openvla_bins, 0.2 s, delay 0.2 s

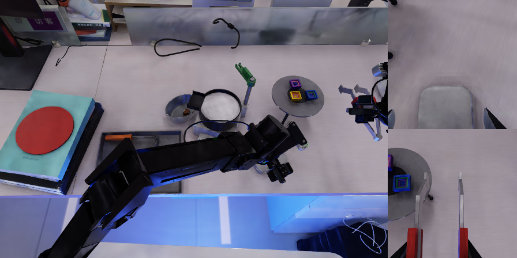R 406 -54 630, 0 -21 98, 100 -1 0, 44. L 227 64 737, 59 7 80, 38 85 -36, 75. Camera 722, 0 -51 -86

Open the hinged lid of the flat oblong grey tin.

128 128 128 128 128 128 120 128 128 127 128 128 128 222
